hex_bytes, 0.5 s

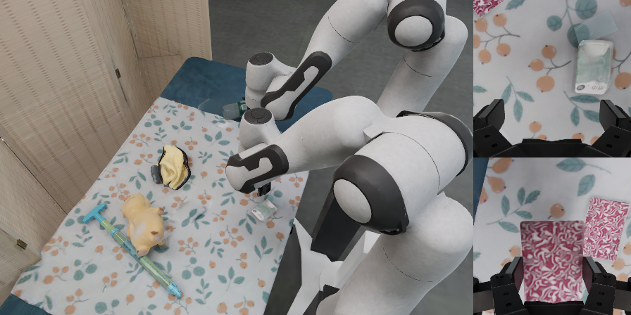R 73 956 822, 0 100 -1, -7 -1 -100, 53. L 44 943 590, -3 100 1, 68 3 -73, 85. Camera 1068, 0 80 60, 100 0 0

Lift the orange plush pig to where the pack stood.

87CB4D91D8127FE5728035E96DC73E80A7F9ADC000
